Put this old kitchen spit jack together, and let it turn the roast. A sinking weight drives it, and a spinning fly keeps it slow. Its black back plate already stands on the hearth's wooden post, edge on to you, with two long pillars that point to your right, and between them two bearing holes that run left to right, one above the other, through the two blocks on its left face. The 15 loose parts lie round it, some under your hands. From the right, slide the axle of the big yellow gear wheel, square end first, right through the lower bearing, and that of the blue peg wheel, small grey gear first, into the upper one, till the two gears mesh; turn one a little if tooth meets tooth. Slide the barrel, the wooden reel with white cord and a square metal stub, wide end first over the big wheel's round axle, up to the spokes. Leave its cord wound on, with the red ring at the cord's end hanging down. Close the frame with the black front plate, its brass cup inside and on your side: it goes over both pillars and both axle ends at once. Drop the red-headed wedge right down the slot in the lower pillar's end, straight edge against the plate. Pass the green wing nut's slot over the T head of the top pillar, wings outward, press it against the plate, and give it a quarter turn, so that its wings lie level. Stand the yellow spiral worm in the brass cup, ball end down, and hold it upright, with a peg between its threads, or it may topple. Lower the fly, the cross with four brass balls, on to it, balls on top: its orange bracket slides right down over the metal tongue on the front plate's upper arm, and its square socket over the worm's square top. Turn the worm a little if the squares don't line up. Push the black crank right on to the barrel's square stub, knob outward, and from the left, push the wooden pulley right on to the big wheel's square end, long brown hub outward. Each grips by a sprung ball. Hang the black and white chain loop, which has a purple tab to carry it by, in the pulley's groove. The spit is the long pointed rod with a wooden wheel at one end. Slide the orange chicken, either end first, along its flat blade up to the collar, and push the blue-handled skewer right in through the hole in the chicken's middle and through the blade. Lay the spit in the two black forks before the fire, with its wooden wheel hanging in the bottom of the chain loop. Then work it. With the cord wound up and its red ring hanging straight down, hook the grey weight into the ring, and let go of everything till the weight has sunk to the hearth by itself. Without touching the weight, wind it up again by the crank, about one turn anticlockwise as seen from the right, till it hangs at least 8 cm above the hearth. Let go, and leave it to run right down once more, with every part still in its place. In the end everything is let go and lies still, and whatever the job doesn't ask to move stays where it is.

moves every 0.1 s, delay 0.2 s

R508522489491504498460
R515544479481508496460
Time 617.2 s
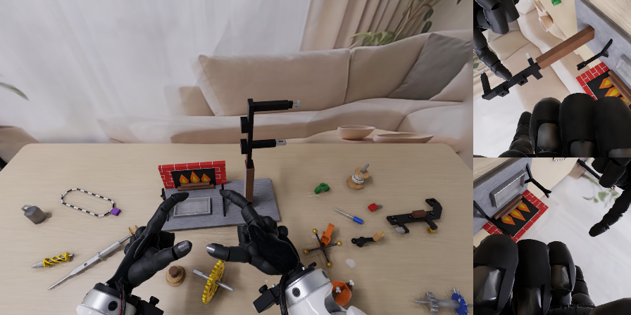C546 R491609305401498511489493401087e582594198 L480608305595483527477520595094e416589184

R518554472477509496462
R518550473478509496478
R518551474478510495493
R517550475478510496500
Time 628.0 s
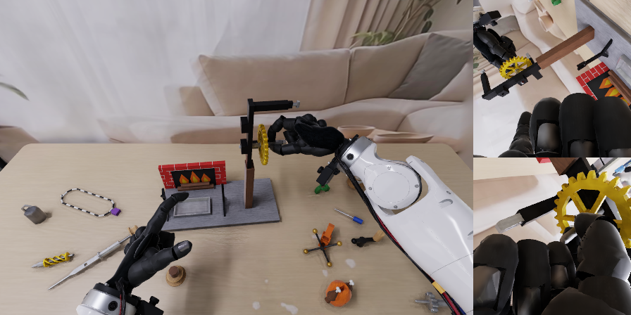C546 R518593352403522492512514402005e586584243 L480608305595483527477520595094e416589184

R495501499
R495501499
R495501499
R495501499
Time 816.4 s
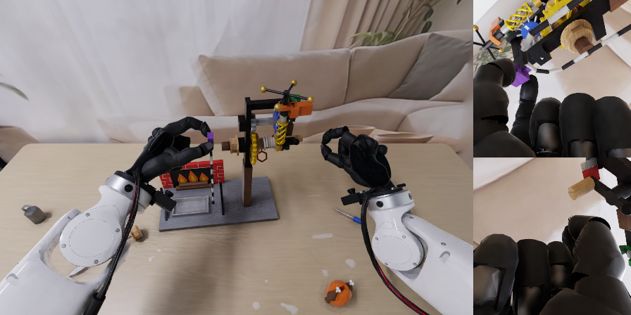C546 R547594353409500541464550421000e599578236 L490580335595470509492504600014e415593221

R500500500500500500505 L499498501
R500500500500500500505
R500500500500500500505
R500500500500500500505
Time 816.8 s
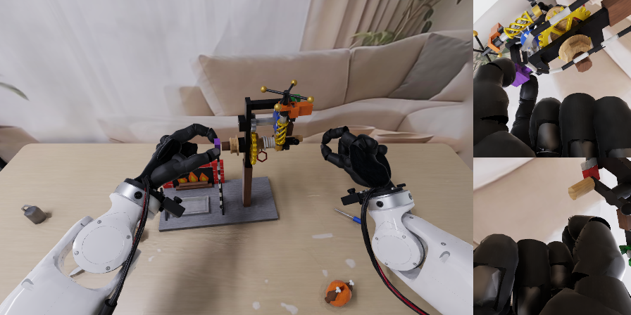C546 R547594353409500541464550421000e599578236 L490579336595470509492503600014e417594220

R500500500500500500505
R500500500500500500505
R500500500500500500505
R500500500500500500505 L499502509500501499491
R500500500500500500505 L498504519499502498491
R500500500500500500505 L498506523498502498491
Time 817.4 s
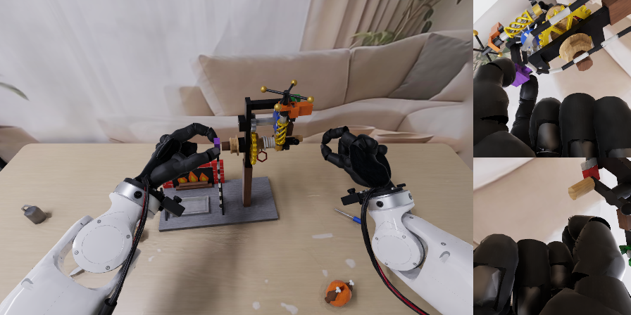C546 R547594353409500541464550421000e599578236 L489579337595469508492503600014e418594222

R500500500500500500505 L499506522499502498491
R500500500500500500505 L499505520
R500500500500500500505 L500504518499501498491
R500500500500500500505 L503502514
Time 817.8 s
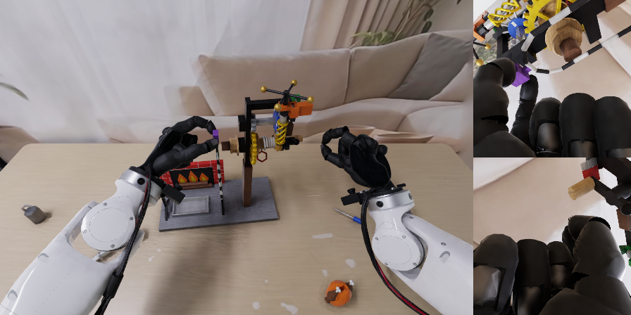C546 R547594353409500541464550421000e599578236 L488581346594467507494504600014e420593229

R500500500500500500505 L505503512499500501491
R500500500500500500505 L510503507500500503491
R500500500500500500505 L514502503499501505491
R500500500500500500505 L515502501499501504491
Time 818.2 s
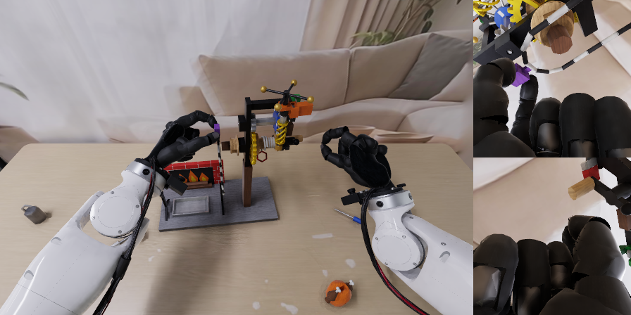C546 R547594353409500541464550421000e599578236 L489582351594468507494504600014e423592234

R500500500500500500505 L514500500
R500500500500500500505 L510500500
R500500500500500500505 L507502500
R500500500500500500505 L507502501
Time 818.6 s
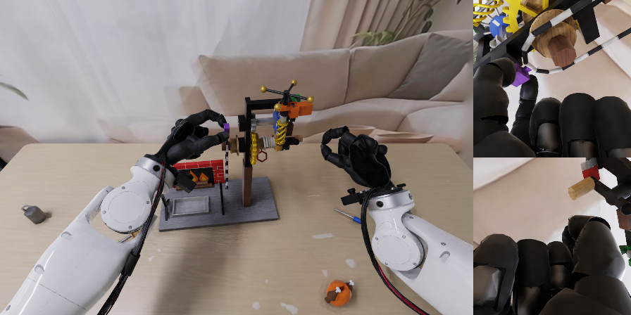C546 R547594353409500541464550421000e599578236 L494582351596471506495504600014e424592236

R500500500500500500505 L509503501
R500500500500500500505 L506505500
R500500500500500500505 L503507500
R500500500500500500505 L501507500
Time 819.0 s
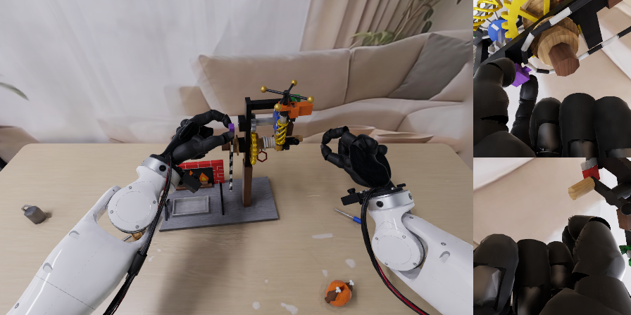C546 R547594353409500541464550421000e599578236 L496583351596471506495504600014e425592236

R500500500500500500505 L501505499
R500500500500500500505 L501502499
R500500500500500500505 L502501499
R500500500500500500505 L502501499
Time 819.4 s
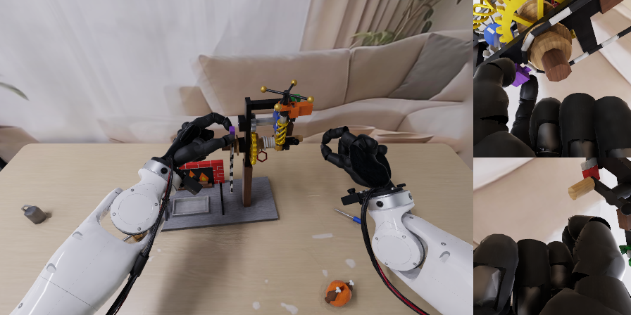C546 R547594353409500541464550421000e599578236 L496585351596471506495504600014e426592236

R500500500500500500505 L502501499
R500500500500500500505
R500500500500500500505
R500500500500500500505
R500500500500500500505
R500500500500500500505 L501502501
R500500500500500500505 L502503501
R500500500500500500505 L502502501
R500500500500500500505
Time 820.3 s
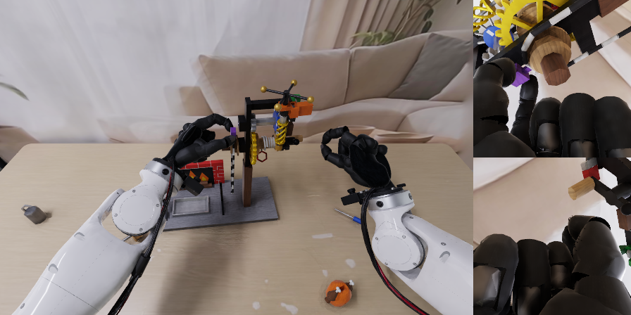C546 R547594353409500541464550421000e599578236 L497586351595471506495505600014e426592236

R500500500500500500505
R500500500500500500505
R500500500500500500505
R500500500500500500505
R500500500500500500505 L500500500500500501526
R500500500500500500505 L500500500500500501526
R500500500500500500505 L500500500500500500515
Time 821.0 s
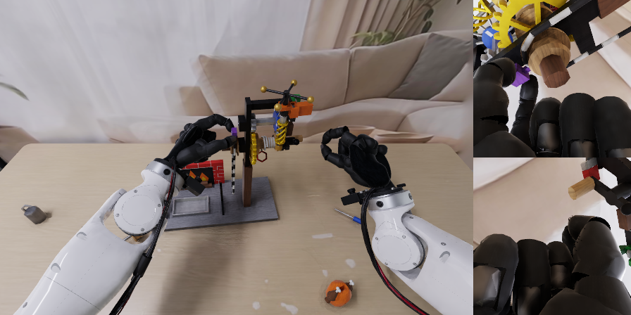C546 R547594353409500541464550421000e599578236 L497586352596471506495505600016e427592237

R500500500500500500505
R500500500500500500505
R500500500500500500505
R500500500500500500505
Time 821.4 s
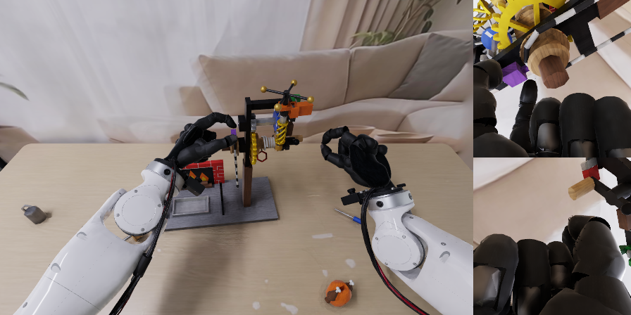C546 R547594353409500541464550421000e599578236 L498586352596472506495505600031e427592237

R500500500500500500505
R500500500500500500505
R500500500500500500505
R500500500500500500505
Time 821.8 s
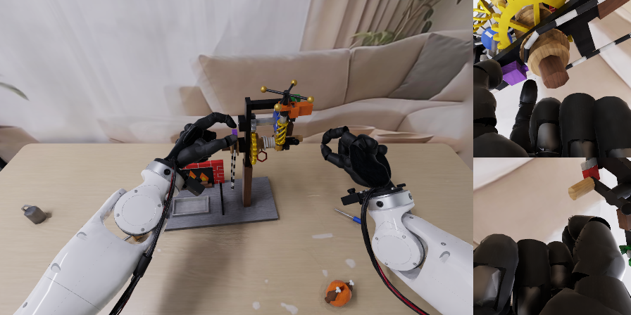C546 R547594353409500541464550421000e599578236 L498586352596472506495505600031e427592237

R500500500500500500505
R500500500500500500505
R500500500500500500505
R500500500500500500505
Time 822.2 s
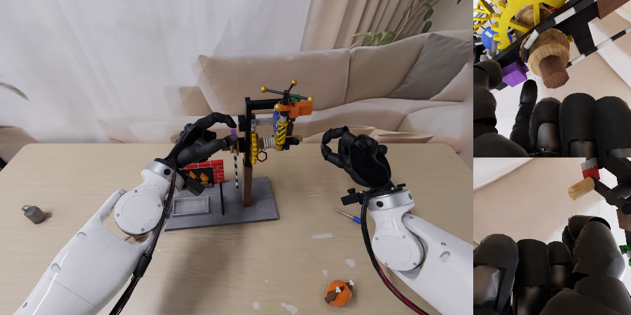C546 R547594353409500541464550421000e599578236 L498586352596472506495505600031e427592237

R500500500500500500505
R500500500500500500505
R500500500500500500505
R500500500500500500505
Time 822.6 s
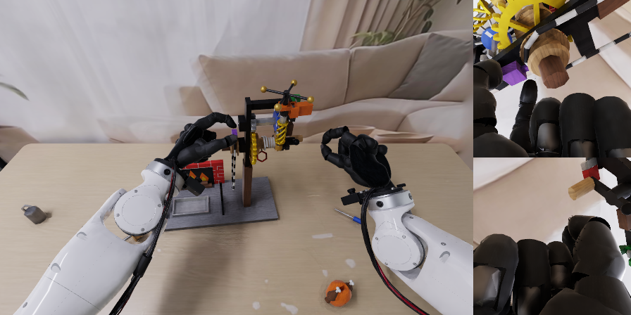C546 R547594353409500541464550421000e599578236 L498586352596472506495505600031e427592237

R500500500500500500505
R500500500500500500505
R500500500500500500505
R500500500500500500505
